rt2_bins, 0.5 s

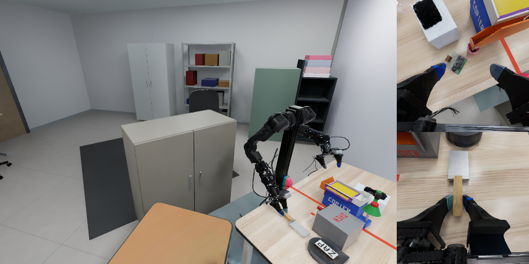R 210 -277 25, 74 -10 -67, -13 -99 0, 18. L 217 209 150, 58 -28 -76, -44 -90 -1, 94. Camera 590 -1112 843, -76 52 -39, 56 83 0

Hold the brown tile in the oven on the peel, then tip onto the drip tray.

0 128 127 120 128 128 128 243 128 128 128 128 128 128 0
